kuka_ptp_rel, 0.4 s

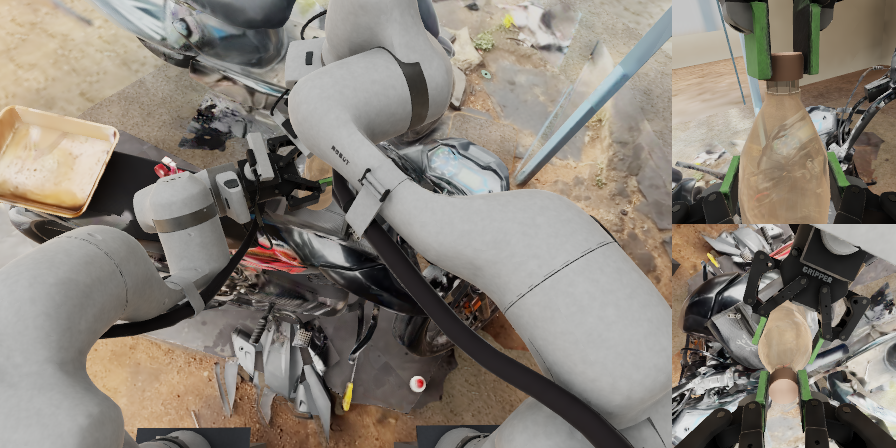R joints 56 0 -28 -96 4 103 -105, 519 -16 1255, 8 11 -99, 72 68 13, 29. L joints -43 -2 31 -138 -111 114 149, 530 -9 1166, 34 -94 -5, -94 -33 -11, 72. Camera 72 1 1928, 40 -3 -92, -1 -100 2

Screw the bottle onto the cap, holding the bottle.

R: PTP_REL {A1 -0.02, A2 0.13, A3 0.04, A4 -1.38, A5 0.07, A6 1.48, A7 -0.06}
R: GRIP(0.1)
L: PTP_REL {A1 -0.01, A2 -0.16, A3 -0.04, A4 -0.10, A5 0.02, A6 0.10, A7 0.01}
L: GRIP(33.3)
